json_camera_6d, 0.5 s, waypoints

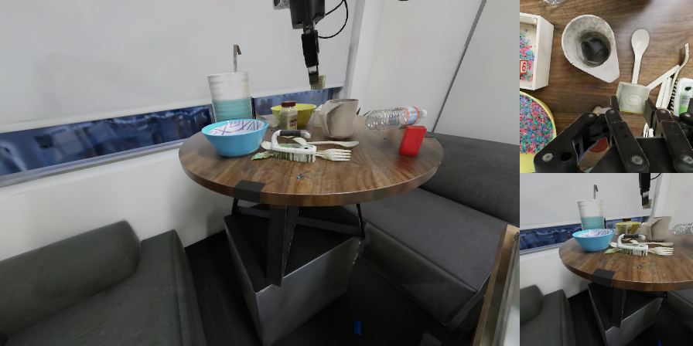R 138 -240 437, 25 87 42, -31 48 -82, 33. Camera 168, -7 -88 -47
{"arm": {"position": [0.138, -0.240, 0.437], "rotation": [0.919, -0.076, -0.388, -0.307, 0.480, -0.822], "gripper": 0.033}}

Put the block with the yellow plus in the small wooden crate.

{"arm": {"position": [0.245, -0.283, 0.543], "rotation": [0.882, -0.020, -0.471, -0.412, 0.454, -0.790], "gripper": 0.000}}
